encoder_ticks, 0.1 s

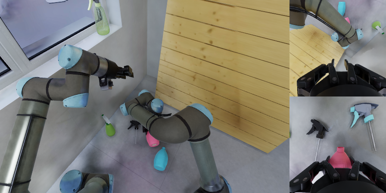R joints -46 -128 -82 -241 -98 21, 426 -33 52, -10 7 -99, 40 -91 -11, 73. L joints -83 -64 -93 -75 62 -8, 427 96 581, 59 -40 -70, 5 89 -46, 41. Camera -114 -92 1083, 64 12 -76, 18 -98 0
1525,594,1110,-699,938,2284,73,1101,1317,985,1195,2753,1954,41

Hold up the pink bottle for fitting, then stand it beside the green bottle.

1516,625,1076,-652,931,2281,34,1095,1313,989,1198,2756,1949,41
